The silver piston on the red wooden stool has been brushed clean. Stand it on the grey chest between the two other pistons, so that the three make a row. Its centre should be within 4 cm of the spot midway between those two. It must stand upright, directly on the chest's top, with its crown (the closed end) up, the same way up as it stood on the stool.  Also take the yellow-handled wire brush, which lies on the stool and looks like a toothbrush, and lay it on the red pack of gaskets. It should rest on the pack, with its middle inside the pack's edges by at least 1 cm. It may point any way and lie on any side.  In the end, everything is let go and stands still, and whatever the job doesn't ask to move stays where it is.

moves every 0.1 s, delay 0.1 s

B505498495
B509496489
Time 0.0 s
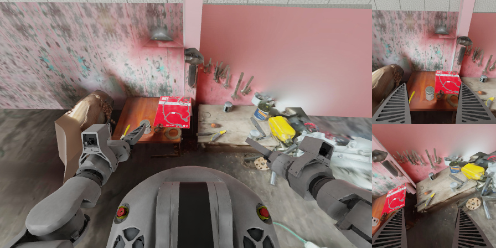C550 R570622326498564577588538472119e543584191 L444609343500537593600498501119e437575179

B514494485
B517493483
B519491482
B520491482
B520491482
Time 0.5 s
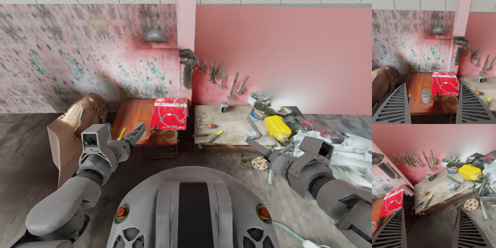C550 R572622327498564577588538471119e544583192 L446609345501537593600498500119e439574180

B521491482
B521490482
B521490482
B521490482
B520490482
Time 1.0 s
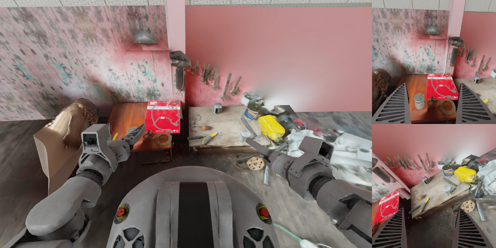C550 R575622330498564577588538471119e547584195 L450609348501537593600498500119e442575183

B520491482
B520491482
B520491482
B521491482
B521490482
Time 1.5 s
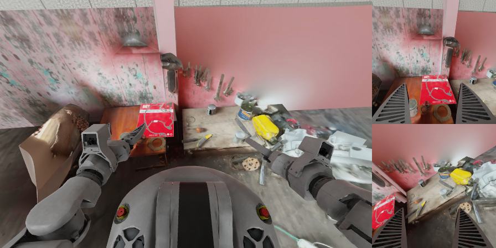C550 R572623325498564577588538471119e543585190 L446610344501537593600498499119e438576179

B521490482
B521490481
B520490481
B520491482
B520491482
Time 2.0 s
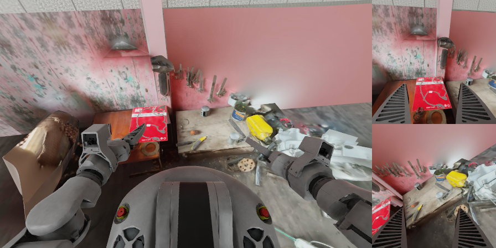C550 R576626328498564577588538471119e548588193 L450613346501537593600498500119e442579181

B520491482
B521491482
B521491482
B521491482
B521491482
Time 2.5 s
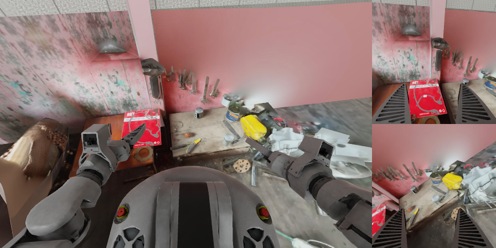C550 R565621322499564577588538470119e537583188 L440608341501537593600498499119e431574176

B521491482
B521490482
B521490482
B521490482
B520491482
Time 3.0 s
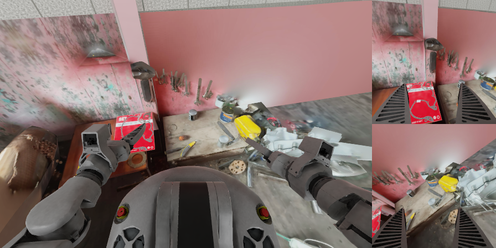C550 R573622324499564577588538470119e544584189 L447609343501537593600498499119e438575178

B520491482
B520491482
B521491482
B521491481
B521491482
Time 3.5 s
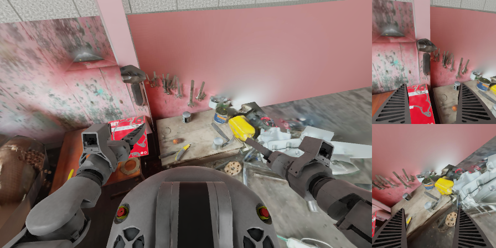C550 R574627329498564577588538471119e546588194 L448614346500537593600498500119e441579181

B521491482
B521491482
B521491482
B521491482
B521491482
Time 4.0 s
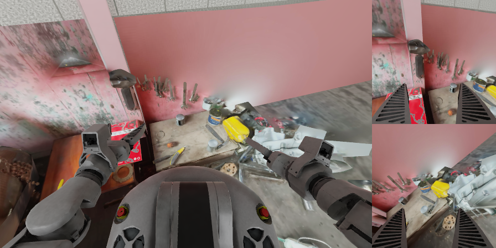C550 R574622326498564577588538471119e546584191 L449609344501537593600498500119e441575179

B521491482
B521491482
B521491482
B521491482
B521491482
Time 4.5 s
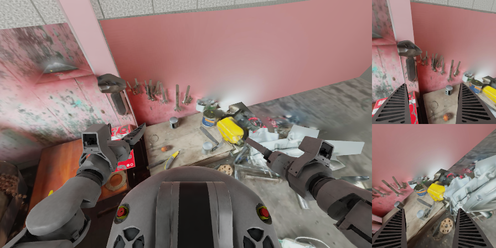C550 R574624324499564577588538471119e545585189 L448611343501537593600498499119e440576178

B521491481
B516493487
B511495492
B507497496
hold
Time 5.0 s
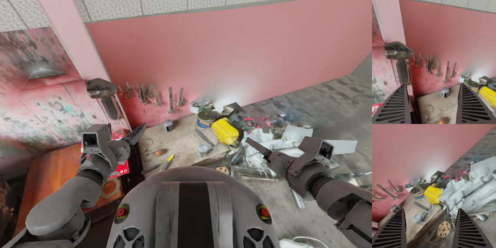C550 R573622325498564577588538471119e546584189 L447609342500537593600498500119e440575177

hold
hold
hold
L487505489498499500460
L475512478497499500460
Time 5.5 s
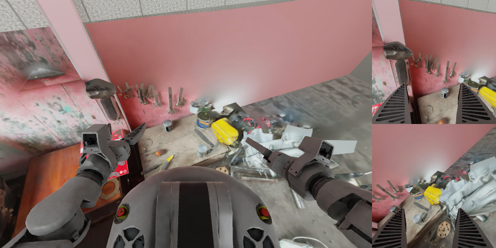C550 R573622324498564577588538472119e546584189 L445610340500538593600499501099e440572175

L463517467494498499460
L456522460492497498460
L454524456490497498468
L453525455489496499492e496468482
L453526455489496499500e492471486
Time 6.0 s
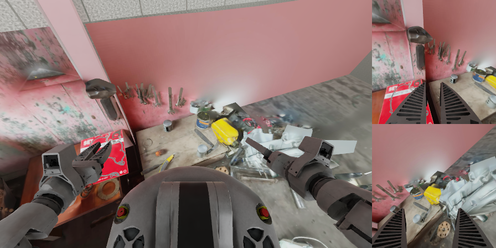C550 R573622324498564577588538472119e546584189 L422620322496550586600497506032e441559166

L452527454488497499500
L453527454487496498500
L453526456487496498500
L453526457487496498500
L453525457487496498500
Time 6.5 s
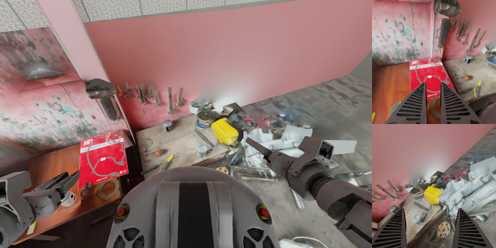C550 R573622324498564577588538472119e546584189 L396633298491568573599497514033e436550162

L454525458488496498500
L453525458488496498500
L452525458488496498500
L452525458488497498500
L453528460489497498500
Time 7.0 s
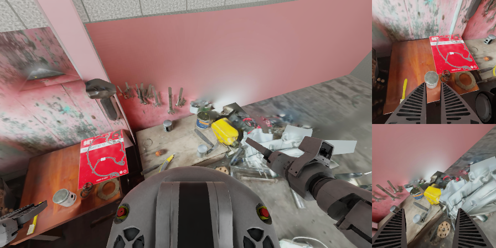C550 R573622324498564577588538472119e546584189 L371646276489583555597498522033e424546164

L452530460489497499500
L454536465490497499500
L457540470492497499500
L473539488496499500500
L484537501498500500500
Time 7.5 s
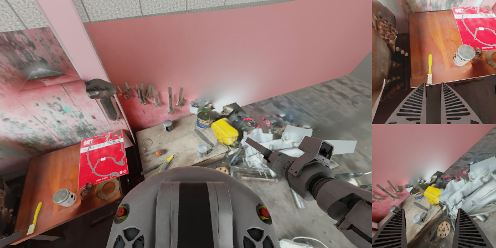C550 R573622324498564577588538472119e546584189 L351666259488591541596500528033e412546171

L493520506
L495504506
L498499503
L499499502
L499499502
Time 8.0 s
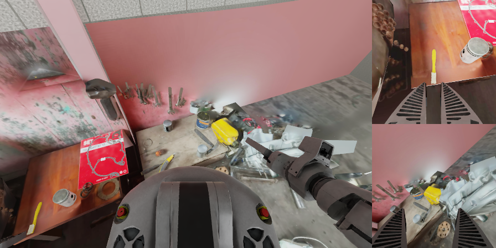C550 R573622324498564577588538472119e546584189 L349671260489591540596499528033e409550175

L499499502
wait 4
L499509507
L499518513
L497520515
L496518514500501500500
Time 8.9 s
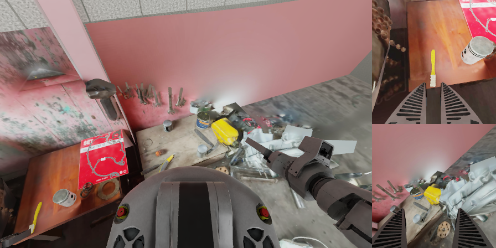C550 R573622324498564577588538472119e546584189 L349677264489591540596500528033e407553177

L496513510
L497509508
L498507504
L498505503
L499502502
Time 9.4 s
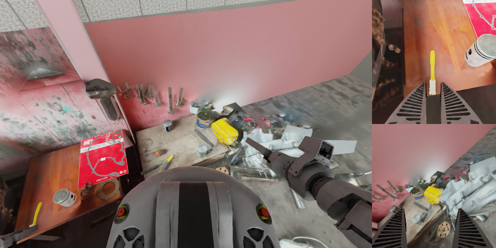C550 R573622324498564577588538472119e546584189 L348682267489591540596500527033e405556181

hold
hold
hold
L500500500501500500467
L500500500500500500467
L500501499500500500487
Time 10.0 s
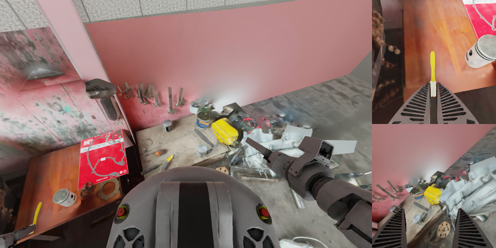C550 R573622324498564577588538472119e546584189 L348681268489591541596500527010e405556181

L500501498500500500490
L500501499500500500490
L500500499500500500490
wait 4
L500488499
L500475499
L502460503
L505452505
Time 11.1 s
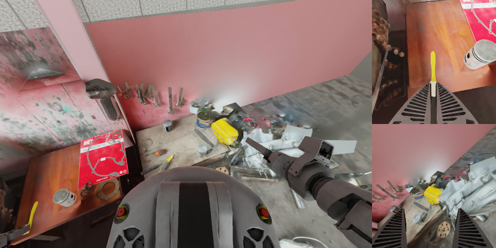C550 R573622324498564577588538472119e546584189 L347672268488591541596500527010e406554179

L510462512
L515476518
L514480522
L513479524
L515487527
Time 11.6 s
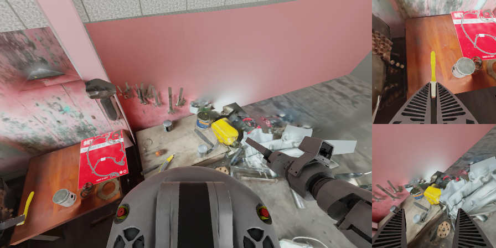C550 R573622324498564577588538472119e546584189 L353659275489591540596500527010e406552178

L517495531
L519498533
L518498533
L518499533e492513517
L518499533e492512518
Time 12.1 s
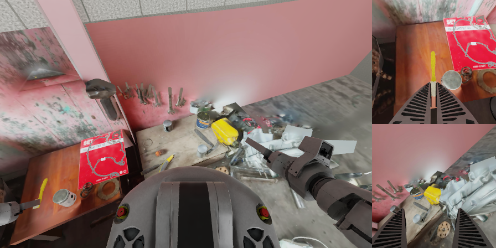C550 R573622324498564577588538472119e546584189 L362658289489591540596500527010e404560185

L516499531
L518499533
L518499534
L518498534e493513522
L518498533e489505521
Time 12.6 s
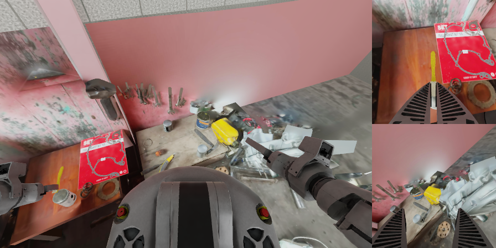C550 R573622324498564577588538472119e546584189 L371660303490591540596499527010e402568195

L513499530
L514500531
L515500531
L515500530
L515501530
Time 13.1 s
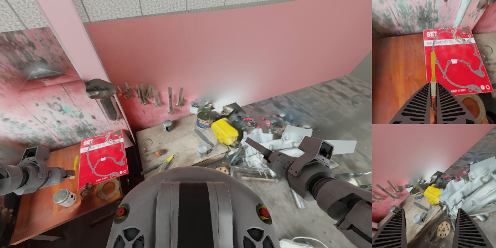C550 R573622324498564577588538472119e546584189 L379662317489591540596500527010e399572206

L514509530
L513516529
L510515528e490497521
L506509521e486489514
L498509512
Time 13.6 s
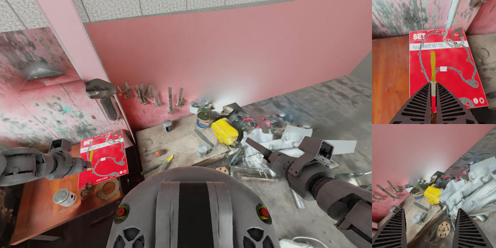C550 R573622324498564577588538472119e546584189 L387669329490591540596499526010e397574216

L499513506
L500513505e491491506
L500509506e490489506
L497506504
L498505503
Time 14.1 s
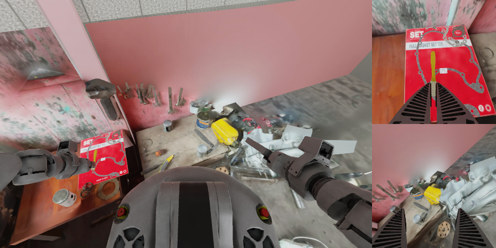C550 R573622324498564577588538472119e546584189 L387676330489591540596500526010e393571219

L499504503
L500503504e495494503
L500503504e494493504
L497501502
L499502501
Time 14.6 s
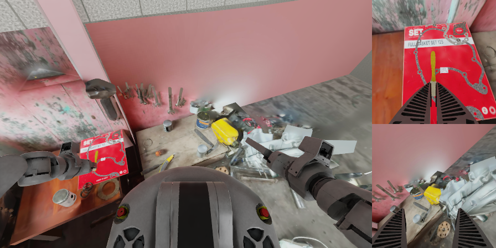C550 R573622324498564577588538472119e546584189 L387679330489591540596500527010e392569220

L501503502
L500502502
L499499503
L499497504
L500497503
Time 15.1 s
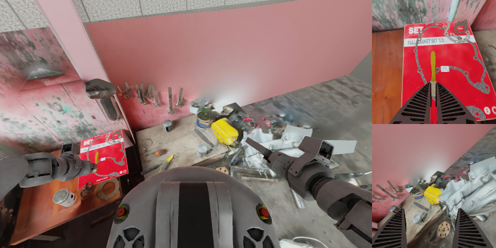C550 R573622324498564577588538472119e546584189 L387680330489591540596500527010e392569220

L500498503
L500498503
L500498503
L500498502
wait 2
L500499501500499500540
L500499501500499500540
L501500500500500500540
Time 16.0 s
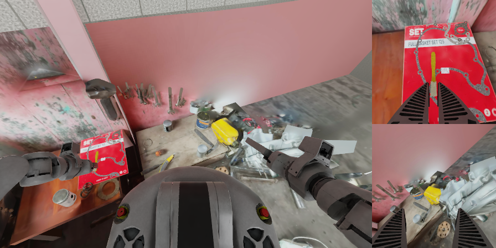C550 R573622324498564577588538472119e546584189 L387679331488591540596500527043e392569221

L501500499500500500540
L500501499500500500535
L499501499500500500518
L499500499500500500505
hold
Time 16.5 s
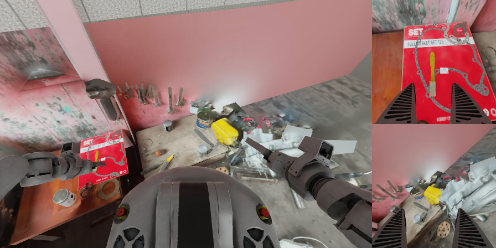C550 R573622324498564577588538472119e546584189 L387680331489591540596500527087e392569220

hold
hold
L500491498
L501482496
L503473485501498501500
L503467476502496501500
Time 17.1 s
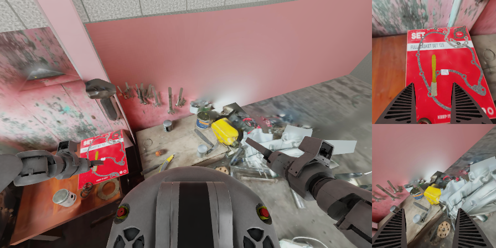C550 R573622324498564577588538472119e546584189 L386672330487590542596501529087e393567213

L501471458505493502500e513487445
L497476445507490503500e523482429
L494488434507487503500
L492495431508486504500
L492498434508487503500
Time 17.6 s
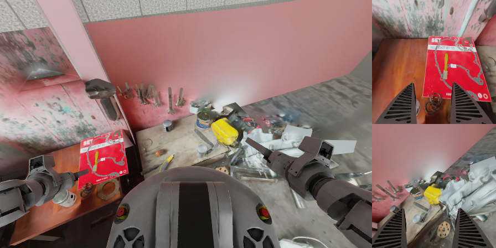C550 R573622324498564577588538472119e546584189 L381659307472582551589502546087e404560187

L492499436507489502500
L489506453504492501500
L489512469502495500500
L493509486
L498504494
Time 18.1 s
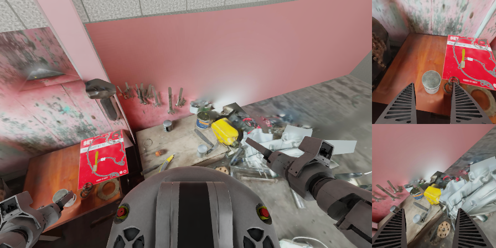C550 R573622324498564577588538472119e546584189 L376661287464577553583500556087e417552170

hold
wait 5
L496509507
L492519514
L489523521
L487524523
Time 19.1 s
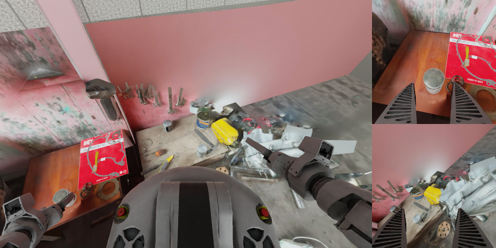C550 R573622324498564577588538472119e546584189 L374668290464577552583500556087e416556173

L489519520
L491513517
L495506510
L498501506
L500499503
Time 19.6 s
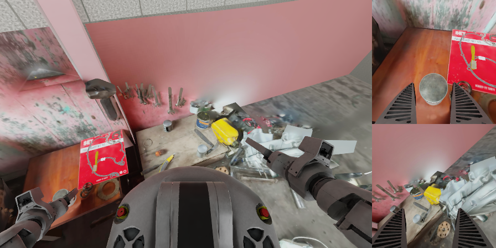C550 R573622324498564577588538472119e546584189 L370675296464577553583500556087e413562179

L500499502
L500499502
L500499502
L500499502
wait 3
L500500500500500500495
L500500500500500500495
L500500500500500500489
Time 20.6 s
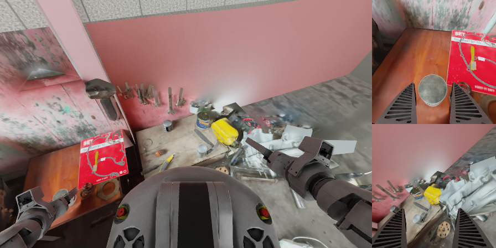C550 R573622324498564577588538472119e546584189 L370675296464577553583500556082e413563179

L500500500500500500489
L500500500500500500489
L500500500500500500489
L500500500500500500489
L500500500500500500489
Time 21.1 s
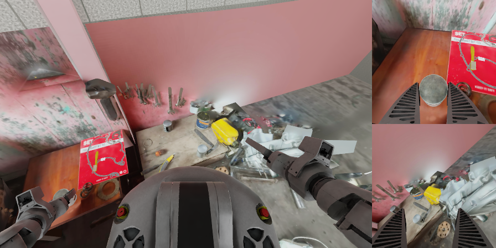C550 R573622324498564577588538472119e546584189 L370675296464577553583500556066e413563179

L500500500500500500495
L500500500500500500495
L500500500500500500495
L500500500500500500505
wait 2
L501487500
L501475501
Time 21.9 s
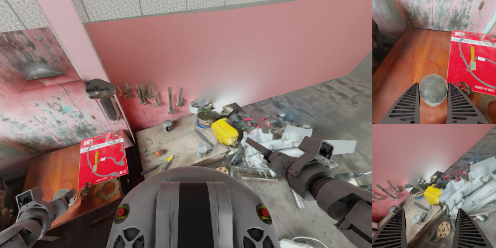C550 R573622324498564577588538472119e546584189 L370673297464577553583500556066e413562179

L511465507500502500500
L522462513500503500500
L538469526500506500500
L549479535500508500500
L555488542501509500500
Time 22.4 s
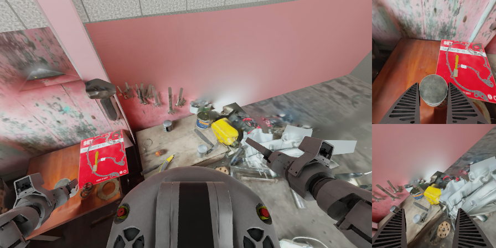C550 R573622324498564577588538472119e546584189 L384658306468577555587500550066e412562180

L554493545501509500500e499532528
L553495546501510500500e500535533
L553494547501510500500
L553494546501510501500
L553494547502511501500
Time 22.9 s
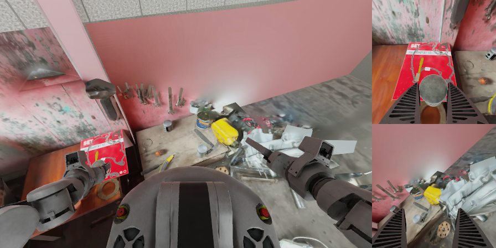C550 R573622324498564577588538472119e546584189 L414658326478578559594500534066e411577196

L552495547502511500500
L550495546501510501500e514532546
L551496546501511501500e519531548
L554497547501511499500
L554500546501511499500
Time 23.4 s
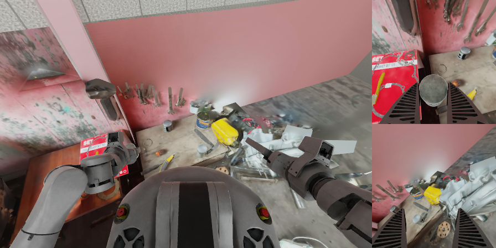C550 R573622324498564577588538472119e546584189 L442658347491578562599500515066e416590219

L552502546501510500500
L550505546501510500500
L551506546501510500500
L551508546501510500500
L552509547502510500500
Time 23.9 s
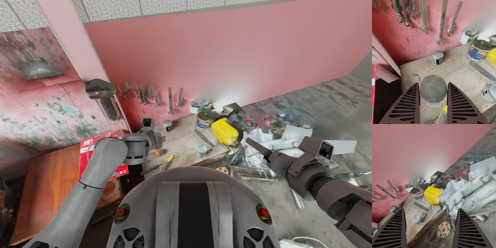C550 R573622324498564577588538472119e546584189 L470664367503578563600500495066e422595245

L550511548502509500500
L550513547502508499500e524495551
L546521544502507499500e526493547
L546531539501507499500
L531538530501505499500
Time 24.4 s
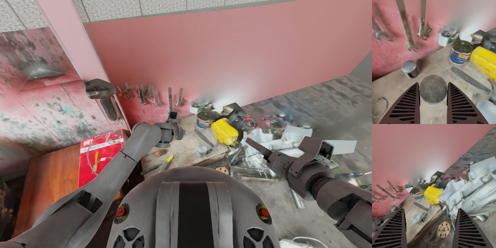C550 R573622324498564577588538472119e546584189 L495677386513578562598501479066e432593268

L520539523501504499500
L509533513
L504524508
L502515504
L503510502
